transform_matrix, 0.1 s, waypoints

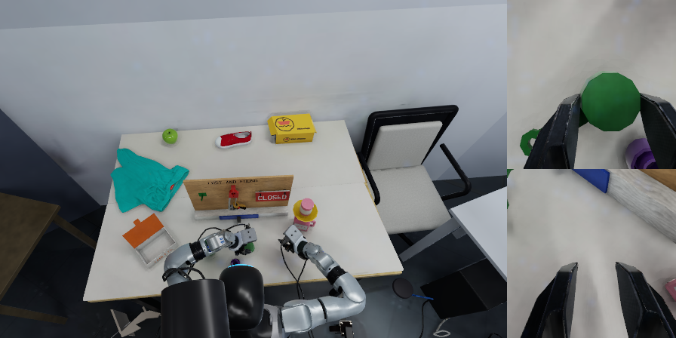R 307 -154 65, 58 57 -58, 70 -71 0, 29. L 280 -13 60, 9 -51 -85, -98 -20 2, 43. Camera -82 -23 1177, 55 -2 -84, -5 -100 -1
right matrix: 0.409 0.703 0.582 0.307 0.406 -0.712 0.573 -0.154 0.817 0.002 -0.576 0.065; gripper: 0.029
left matrix: 0.181 -0.979 0.088 0.280 -0.836 -0.201 -0.512 -0.013 0.519 0.019 -0.855 0.060; gripper: 0.043

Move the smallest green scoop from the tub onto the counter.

right matrix: 0.408 0.709 0.575 0.307 0.406 -0.705 0.581 -0.155 0.818 -0.004 -0.576 0.065; gripper: 0.030
left matrix: 0.140 -0.987 0.074 0.282 -0.843 -0.158 -0.514 -0.023 0.519 0.009 -0.855 0.050; gripper: 0.031
